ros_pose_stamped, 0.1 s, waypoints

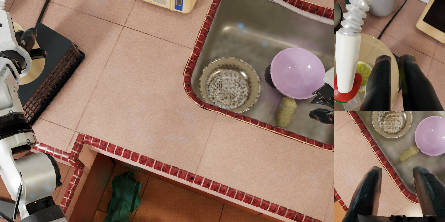R 341 -297 174, 39 30 -87, 59 -81 -1, 32. L 481 295 194, 84 2 -55, 12 -98 15, 7. Camera 76 5 922, 32 1 -95, 2 -100 0
right_pose: {position: {x: 0.3405, y: -0.2967, z: 0.1745}, orientation: {x: -0.920, y: -0.300, z: -0.239, w: 0.084}}
right_gripper: {position: 0.0319}
left_pose: {position: {x: 0.4807, y: 0.2950, z: 0.1936}, orientation: {x: 0.874, y: 0.092, z: 0.475, w: 0.039}}
left_gripper: {position: 0.0072}

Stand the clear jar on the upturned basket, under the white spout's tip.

right_pose: {position: {x: 0.3403, y: -0.2971, z: 0.1747}, orientation: {x: -0.921, y: -0.300, z: -0.234, w: 0.079}}
left_pose: {position: {x: 0.4827, y: 0.2971, z: 0.1916}, orientation: {x: 0.876, y: 0.090, z: 0.473, w: 0.033}}
left_gripper: {position: 0.0000}
